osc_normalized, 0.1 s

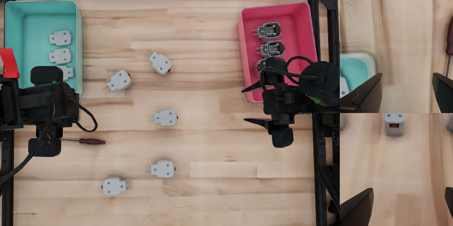R 35 -189 139, -3 67 -74, 100 7 2, 60. L 23 239 116, -1 -13 -99, -100 2 0, 41. Camera -3 3 700, 4 -2 -100, -1 -100 2

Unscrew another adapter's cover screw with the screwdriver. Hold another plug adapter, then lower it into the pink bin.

[-0.128, 0.101, 0.006, 0.057, 0.003, -0.022, -0.62, -0.140, -0.058, -0.014, 0.053, 0.003, -0.038, 0.09]
